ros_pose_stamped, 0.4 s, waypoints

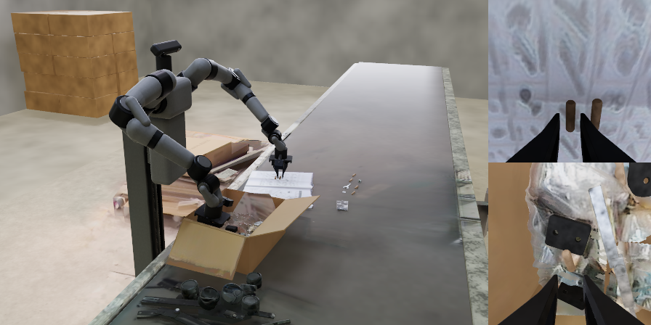R 320 -366 66, -20 10 -97, 97 -10 -21, 22. L 364 351 17, 0 2 -100, -98 -18 0, 18. Camera 903 -1660 839, -32 89 -34, 94 34 0
right_pose: {position: {x: 0.3203, y: -0.3660, z: 0.0662}, orientation: {x: -0.741, y: -0.662, z: 0.042, w: 0.104}}
right_gripper: {position: 0.0221}
left_pose: {position: {x: 0.3637, y: 0.3514, z: 0.0168}, orientation: {x: -0.769, y: 0.639, z: 0.007, w: 0.005}}
left_gripper: {position: 0.0177}

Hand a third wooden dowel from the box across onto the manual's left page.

right_pose: {position: {x: 0.3166, y: -0.3650, z: 0.0480}, orientation: {x: -0.740, y: -0.663, z: 0.042, w: 0.104}}
right_gripper: {position: 0.0187}
left_pose: {position: {x: 0.3658, y: 0.3385, z: 0.0563}, orientation: {x: -0.768, y: 0.640, z: 0.002, w: 0.005}}
left_gripper: {position: 0.0187}
